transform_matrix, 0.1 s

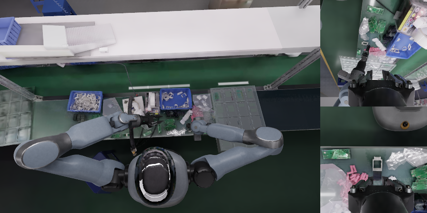R 315 -258 36, 25 0 -97, -1 100 0, 23. L 309 -37 299, 18 -74 -64, 97 23 0, 27. Camera 66 -18 1287, 31 -1 -95, -5 -100 0
right matrix: -0.969 -0.009 0.246 0.315 -0.010 1.000 -0.001 -0.258 -0.246 -0.003 -0.969 0.036; gripper: 0.023
left matrix: -0.148 0.973 0.176 0.309 0.627 0.230 -0.744 -0.037 -0.765 0.000 -0.644 0.299; gripper: 0.027

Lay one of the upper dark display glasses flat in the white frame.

right matrix: -0.970 -0.009 0.241 0.301 -0.009 1.000 0.003 -0.258 -0.241 0.000 -0.970 0.026; gripper: 0.018
left matrix: -0.150 0.973 0.177 0.309 0.626 0.232 -0.745 -0.038 -0.765 -0.001 -0.644 0.299
